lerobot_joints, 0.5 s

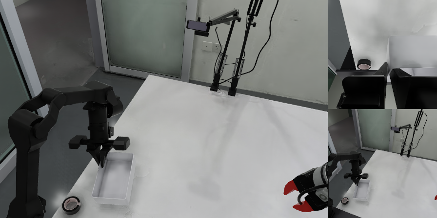R joints -8 112 83 -85 15 -18, 257 -83 92, -43 -20 -88, 24 -97 10, 1. Camera -195 -447 809, 72 25 -65, 35 -94 3
{"j1.pos": -8.3, "j2.pos": 112.2, "j3.pos": 83.4, "j4.pos": -85.4, "j5.pos": 14.9, "j6.pos": -17.7, "grip.pos": 1}

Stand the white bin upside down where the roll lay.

{"j1.pos": -10.1, "j2.pos": 107.6, "j3.pos": 82.1, "j4.pos": -81.6, "j5.pos": 14.8, "j6.pos": -16.3, "grip.pos": 0}
